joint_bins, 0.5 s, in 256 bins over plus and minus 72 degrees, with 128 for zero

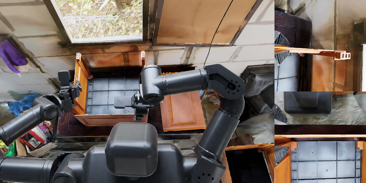R joints -123 -27 101 -124 -117 68 -6, 286 -10 301, 4 19 -98, 100 -1 4, 43. L joints 48 97 36 -130 114 15 50, 481 325 256, 71 5 -70, 6 -100 -1, 6. Camera -36 -27 1318, 40 1 -92, -2 -100 -2

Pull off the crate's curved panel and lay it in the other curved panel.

138 129 135 126 135 122 121 61 128 128 128 128 128 128 128 0
